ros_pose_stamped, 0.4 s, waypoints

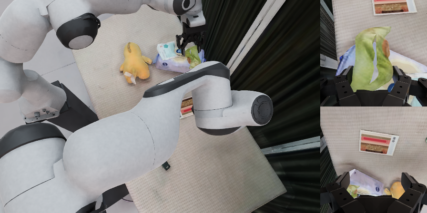R 598 -125 213, -2 42 -91, -100 -4 0, 85. L 701 149 100, -11 -46 -88, -98 20 1, 64. Camera 332 -286 968, 13 27 -95, 90 -43 0
right_pose: {position: {x: 0.5981, y: -0.1247, z: 0.2128}, orientation: {x: -0.705, y: 0.675, z: 0.155, w: 0.150}}
right_gripper: {position: 0.0849}
left_pose: {position: {x: 0.7010, y: 0.1485, z: 0.0998}, orientation: {x: 0.613, y: -0.752, z: 0.149, w: 0.192}}
left_gripper: {position: 0.0637}

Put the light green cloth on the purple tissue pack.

right_pose: {position: {x: 0.5980, y: -0.1248, z: 0.2127}, orientation: {x: -0.705, y: 0.675, z: 0.155, w: 0.150}}
right_gripper: {position: 0.0850}
left_pose: {position: {x: 0.7059, y: 0.1526, z: 0.0900}, orientation: {x: 0.598, y: -0.764, z: 0.148, w: 0.193}}
left_gripper: {position: 0.0537}
